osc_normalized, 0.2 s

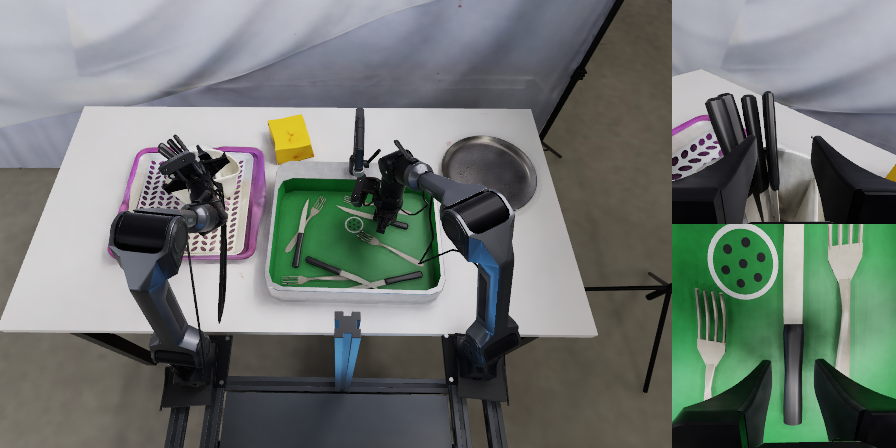R 347 -135 37, 0 0 -100, 94 -33 0, 32. L 463 347 157, 91 37 -21, 41 -90 18, 42. Camera -170 3 974, 47 -1 -88, -2 -100 0

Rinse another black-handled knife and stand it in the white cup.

[0.000, 0.003, -0.039, 0.000, 0.000, 0.000, 0.36, -0.085, -0.039, 0.050, 0.000, 0.000, 0.000, 0.16]
